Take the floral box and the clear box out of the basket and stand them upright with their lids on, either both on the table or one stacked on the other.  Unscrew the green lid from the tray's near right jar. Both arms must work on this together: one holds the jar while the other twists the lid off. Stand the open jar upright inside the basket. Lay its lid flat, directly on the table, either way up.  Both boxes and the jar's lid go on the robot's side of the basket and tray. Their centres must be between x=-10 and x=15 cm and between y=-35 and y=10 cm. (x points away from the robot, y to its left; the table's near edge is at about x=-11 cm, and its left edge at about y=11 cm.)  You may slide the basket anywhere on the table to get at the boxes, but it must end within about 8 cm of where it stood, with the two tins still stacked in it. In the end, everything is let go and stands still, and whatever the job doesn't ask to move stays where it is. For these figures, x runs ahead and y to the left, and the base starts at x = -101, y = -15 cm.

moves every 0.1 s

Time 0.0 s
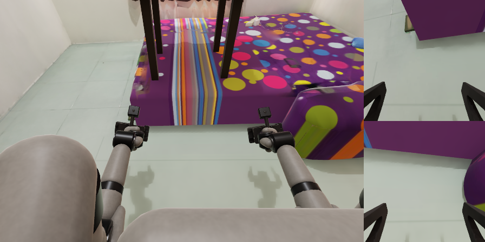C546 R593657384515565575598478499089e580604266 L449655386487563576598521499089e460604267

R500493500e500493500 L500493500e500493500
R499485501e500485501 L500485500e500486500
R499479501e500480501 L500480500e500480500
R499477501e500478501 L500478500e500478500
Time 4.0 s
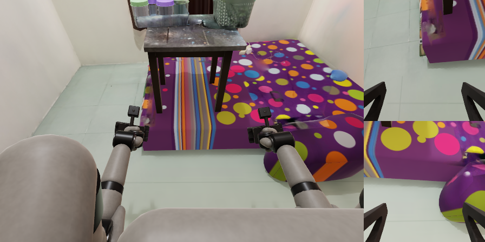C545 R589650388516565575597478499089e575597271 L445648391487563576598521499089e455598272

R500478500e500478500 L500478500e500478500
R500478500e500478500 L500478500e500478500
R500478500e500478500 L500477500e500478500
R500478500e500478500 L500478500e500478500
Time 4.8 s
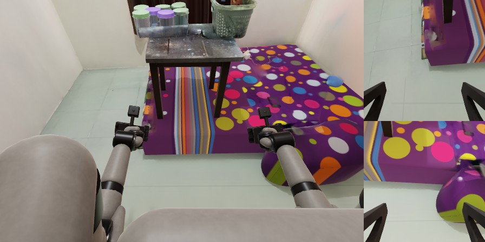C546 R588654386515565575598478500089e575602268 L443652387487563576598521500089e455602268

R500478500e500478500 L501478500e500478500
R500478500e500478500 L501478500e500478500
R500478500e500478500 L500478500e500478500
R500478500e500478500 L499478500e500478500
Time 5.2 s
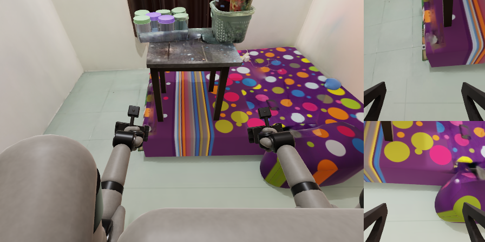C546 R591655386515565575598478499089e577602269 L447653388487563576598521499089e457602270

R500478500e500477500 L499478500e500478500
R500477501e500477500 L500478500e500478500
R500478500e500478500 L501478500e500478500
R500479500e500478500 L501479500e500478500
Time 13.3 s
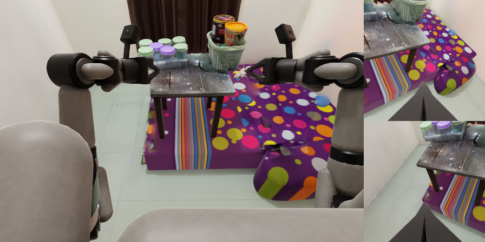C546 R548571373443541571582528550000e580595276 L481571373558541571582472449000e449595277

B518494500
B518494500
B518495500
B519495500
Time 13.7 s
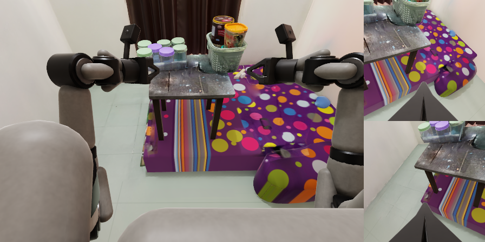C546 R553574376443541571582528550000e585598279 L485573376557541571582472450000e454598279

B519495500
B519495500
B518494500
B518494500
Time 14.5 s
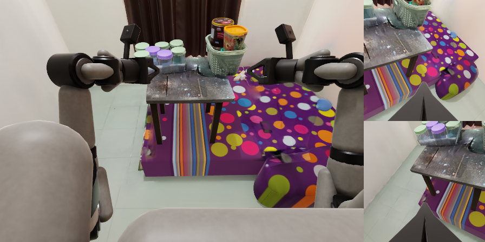C546 R550572374443541571582528550000e582596277 L483572375558541570582472449000e450596279

B518495500
B518495500
B518495500
B518494500
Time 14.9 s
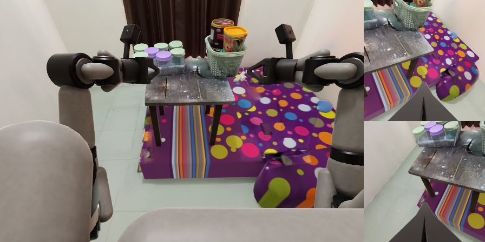C546 R549571373443541571582528550000e581595276 L482571374558541570582472449000e449595278

B518494500
B518494500
B518495500
B518495500
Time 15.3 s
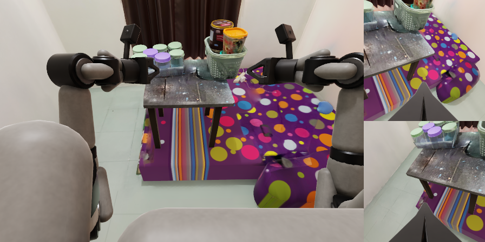C546 R550572375443541571582528550000e582596278 L483572375558541571582472450000e451596279

B518495500
B518495500
B518494500
B518494500
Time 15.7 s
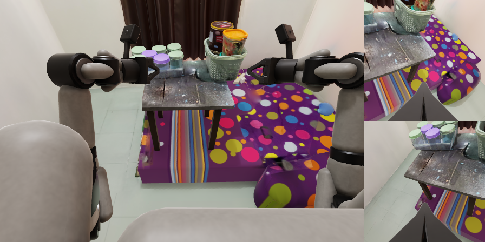C545 R547572375443541571582528549000e578596278 L480572376558541570581472449000e447596280

B519494500
B519495500
B519495500
B518495500
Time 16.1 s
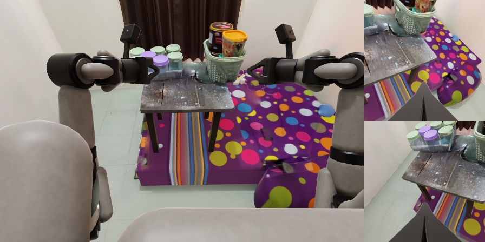C545 R547574376443541571582528549000e579598279 L480574377558541570582472449000e448598281

B518495500
B518494500
B518494500
B518494500
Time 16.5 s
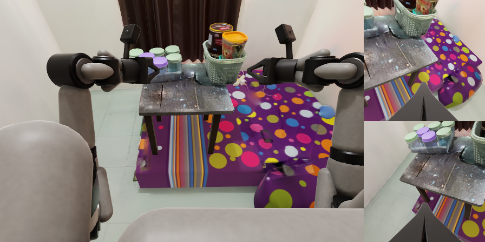C546 R553572375443541571582528550000e585596278 L486572376558541571582472450000e454596279

B518495500
B518495500
B518495500
B518495500
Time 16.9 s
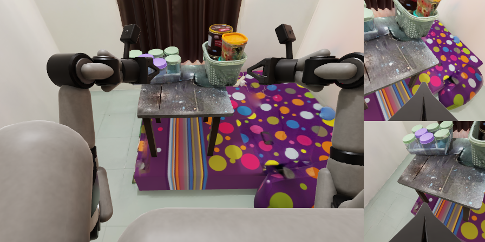C546 R552572374444541571583528549000e583596277 L485572375558541570581472449000e451596279

B518494500
B518494500
B518494500
B518495500
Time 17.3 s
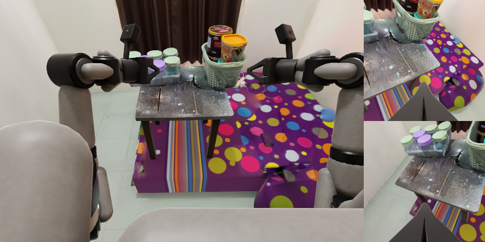C545 R549569375443541571582528550000e581593279 L482569376558541571582472449000e449593280

B518495500
B518495500
B518495500
B519494500
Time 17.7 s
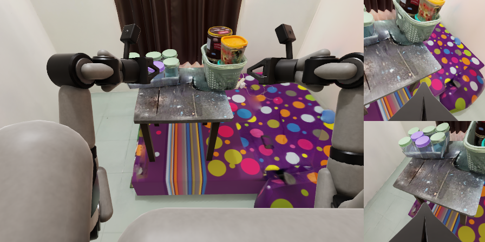C546 R550575370444541572583528548000e580598272 L483574372559541569581472448000e449599276

B519494500
B519494500
B518495500
B518495500
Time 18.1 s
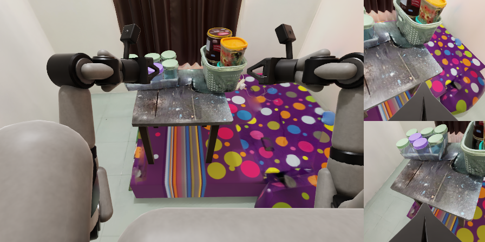C546 R549573373443541571582528549000e581596276 L482572374558541570581472449000e450596278

B518495500
B518495500
B518494500
B518494500
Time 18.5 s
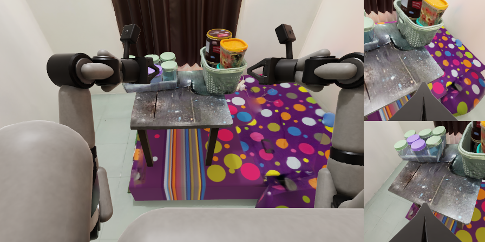C547 R547575371442541570582528551000e580599275 L479575371557541571582472450000e448599275

B518494500
B518495500
B518495500
B518495500
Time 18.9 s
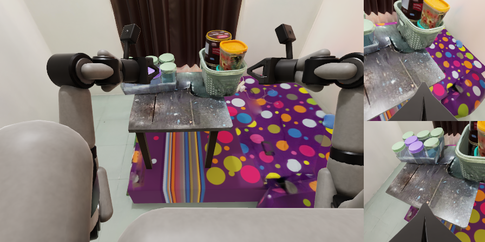C546 R545572377443541571582528550000e578596280 L478572377557541571582472450000e447596280

B518495500
B518495500
B518495500
B518494500
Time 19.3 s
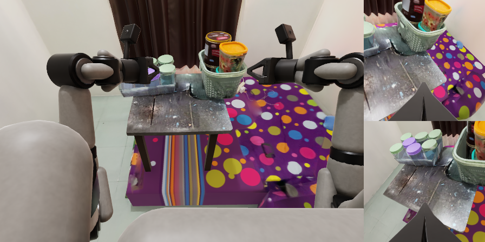C546 R554570372443541571582528550000e587594275 L487570372557541571582472450000e455594276

B518494500
B518494500
B518495500
B518495500
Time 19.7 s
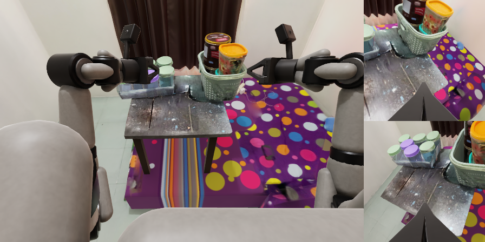C546 R551572375444541572583528549000e582595277 L484571376558541570581472449000e450596280

B518495500
B519494500
B519494500
B519494500
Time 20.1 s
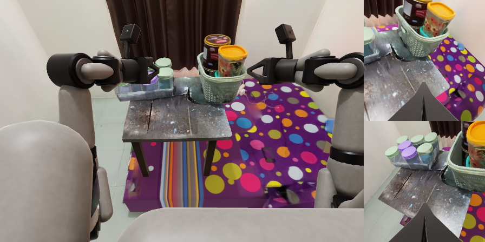C546 R548577373443541571582528549000e579601276 L481576374558541570581472449000e448601278

B518495500
B518495500
B518495500
B518495500
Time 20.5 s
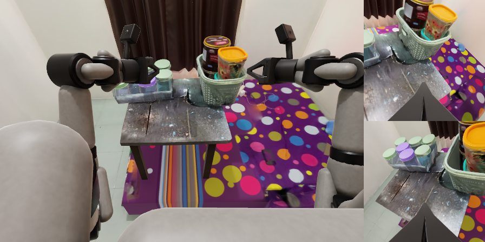C546 R550573375442541570581528551000e584597278 L483573374557541571582472451000e452597277

B518494500
B518494500
B518494500
B518495500
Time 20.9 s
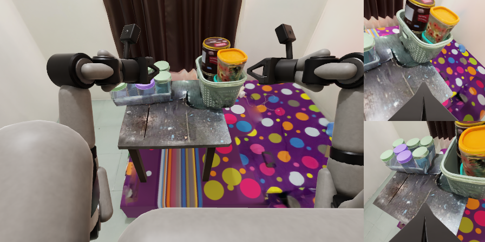C546 R550572370443541571582528549000e582596273 L483572371558541570581472449000e450596275

B518495500
B518495500
B518495500
B518495500
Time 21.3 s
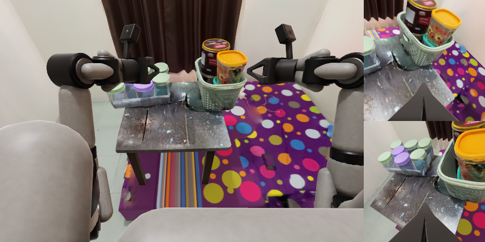C546 R549574374443541571582528550000e581598277 L482573374558541571582472449000e450598278

B518494500
B518494500
B518494500
B518495500
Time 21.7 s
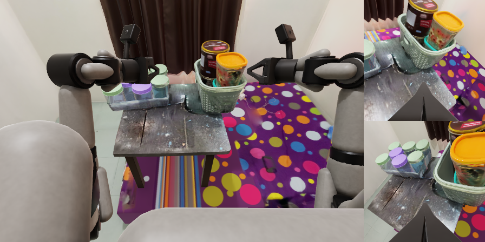C546 R550573373444541572583528549000e581597276 L483573375558541570581472449000e450597279

B518495500
B518495500
B519495500
B519494500
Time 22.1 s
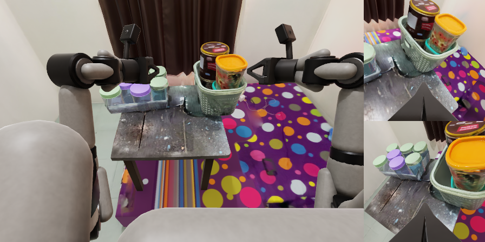C545 R551569373443541571582528550000e584593276 L484569373558541571582472450000e452593277

B519494500
B518494500
B518495500
B518495500
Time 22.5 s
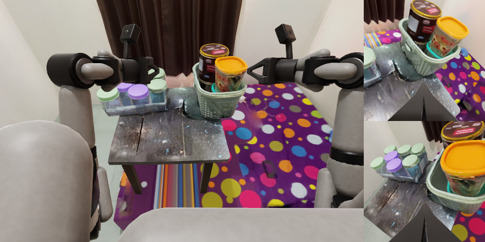C546 R549570376443541571582528550000e581594279 L482569376558541570582472449000e449594280

B518495500
B518495500
B518494500
B518494500
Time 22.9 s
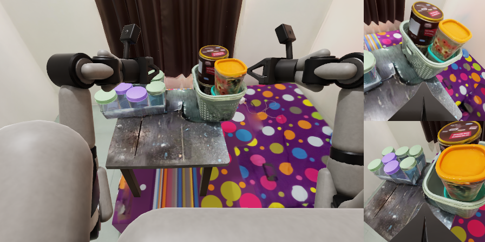C546 R550574374443541571582528550000e582597277 L483573374558541571582472449000e451598278

B518494500
B518495500
B518495500
B518495500
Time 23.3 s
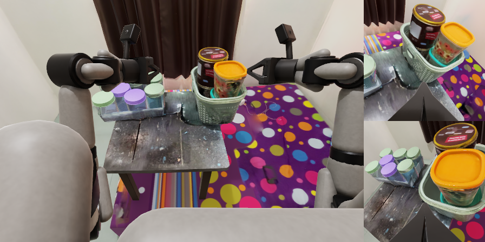C545 R551571375443541571582528550000e583595278 L484571375558541570582472449000e451595279

B518495500
B518494500
B518494500
B518494500
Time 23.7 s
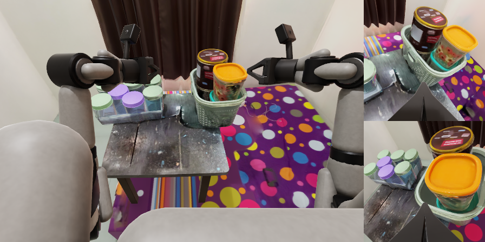C547 R552578374443541571582528550000e585601278 L485577374557541571582472450000e453601278

B519495500
B519495500
B519495500
B518495500
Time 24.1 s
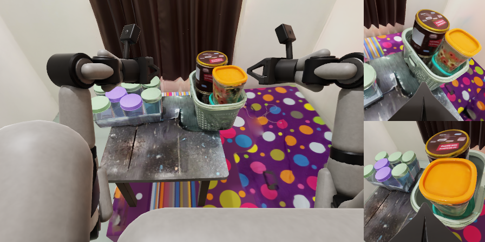C546 R550573375443541571582528549000e582597278 L483572376558541570581472449000e450597279

B518495500
B513496500
B508497500
hold
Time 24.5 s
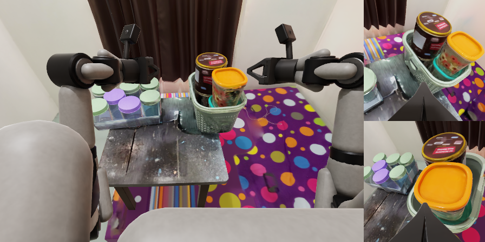C546 R548574374443541571582528549000e580598276 L481573374558541570582472449000e448598278

hold
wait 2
R508505509 L512505506
R516511518 L524511512
R520516522 L531515516
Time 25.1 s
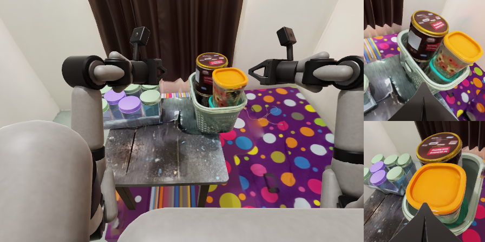C546 R552577378443540571582530549000e583596276 L488576377559541569581471448000e450598279

R512509514 L516508512
R510506514e519487500 L517508511e499496503
R512509518e521484501 L522512515e499496504
R521514522 L532516514
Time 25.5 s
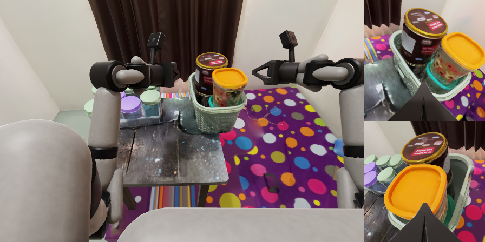C546 R558582385443540572582530549000e589592276 L497582381559541569581471449000e453598280

R512508513 L516509511
R509506514 L517507512
R512508519 L524510515
R519514522 L532514515
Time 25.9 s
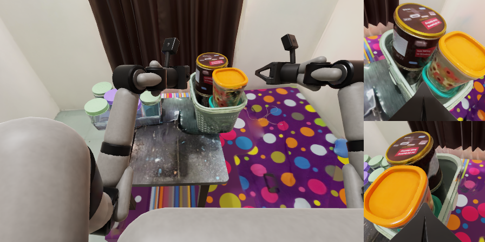C546 R563587392443540572582530549000e592589277 L506587386559541569581471449000e456598282

R512508513 L517507511
R504509509500497499500 L514508509501498500500
R499512509500495499500 L516512509
R502516508499496499500 L519516507
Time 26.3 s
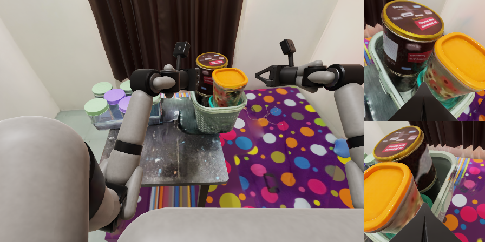C546 R565592396441541569580530551000e593586279 L513591390559540570581471449000e460598284

R502510505500497499500 L511512506500498501500
R498506503500496499500 L507510504
R495506500500495499500 L507510502500498500500
R496506499500496499500 L504512501
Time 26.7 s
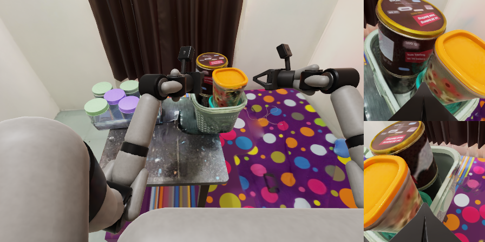C546 R565596397437541566578530555000e594585280 L516595391557540571582471451000e462598283

R498506500500497499500 L504510500
R497506500500497499500 L504508501
R497505499500497499500 L504507501500498501500
R497503499500497499500 L505508500e509503496
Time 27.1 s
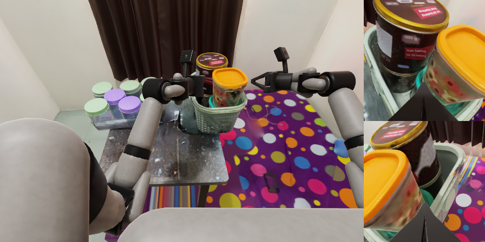C546 R563599397435540565576530558000e594585279 L517598391556541572583471452000e463599283

R498504499 L505508500
R498503500 L504505500
L503502500
L502500500
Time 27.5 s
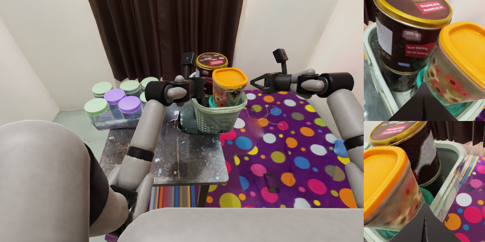C546 R563600397435541564576529558000e594585279 L518599391555541573584471453000e464600282

L502500500
L502500500
hold
R500498500
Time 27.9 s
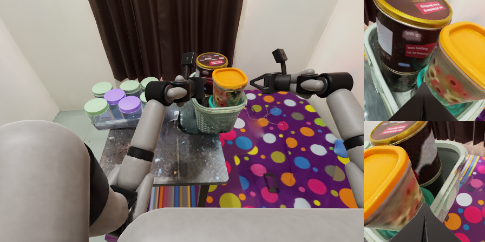C546 R563600397435541564576529559000e594584280 L518599392555541573584471453000e464600282

L502500499
hold
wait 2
R493499499 L509499501
R487499497500499499500 L517499502
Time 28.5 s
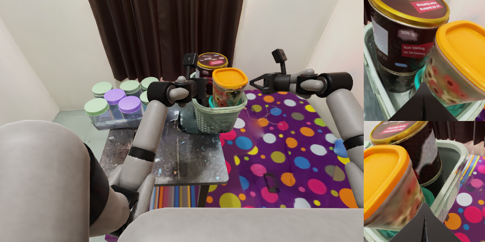C546 R562600397435541563575529559000e594584280 L521600391556541572583471452000e465600282

R483499497 L521499502
R483499497 L518498503
R485500498 L514497504
R488502497 L511496503e514499502
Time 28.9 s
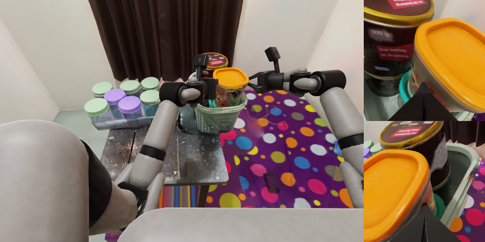C546 R556598396435542563575527560000e593585280 L528600392555541572583471453000e470599283

R490503497 L507497503e514500500
R487503497 L511497501
R487496496 L510492499
R487489494499498503500 L509485497
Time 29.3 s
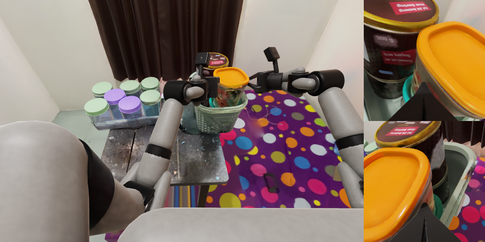C546 R557599396438544565578526557000e592586280 L528600393552542574585473455000e474599284

R488474492500497503500 L509471494
R489461492501497503500 L510458492500502497500
R491456491501497503500 L512447493502502496500e521491509
R492455491501497502500 L513447493502503496500e523490510
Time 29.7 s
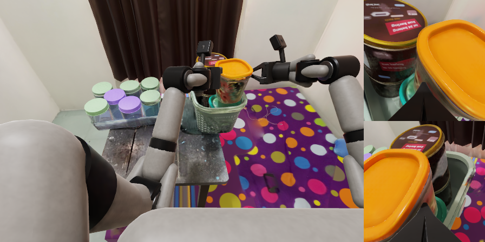C546 R557587394437543565578527557000e593584281 L529589391551544574586473456000e478598286

R490473493500497502500 L512465494502503497500
R488488496500497502500 L510481497502503497500
R488497496499497503500 L509492497500503498500
R488498495499497503500 L509493496500503498500
